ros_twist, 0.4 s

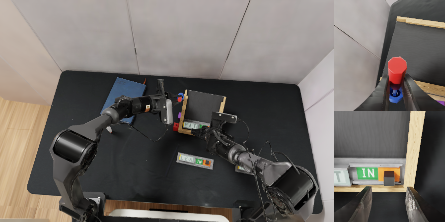R 316 -153 101, 48 -9 -87, -16 -99 1, 38. L 411 -8 197, 40 -83 -39, -82 -13 -56, 14. Camera -15 18 1012, 41 2 -91, 5 -100 1

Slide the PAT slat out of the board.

right_twist: {linear: {x: 0.000, y: 0.001, z: 0.001}, angular: {x: 0.00, y: 0.00, z: 0.00}}
right_gripper: {position: 0.038}
left_twist: {linear: {x: 0.000, y: 0.000, z: 0.000}, angular: {x: 0.00, y: 0.00, z: 0.00}}
left_gripper: {position: 0.000}
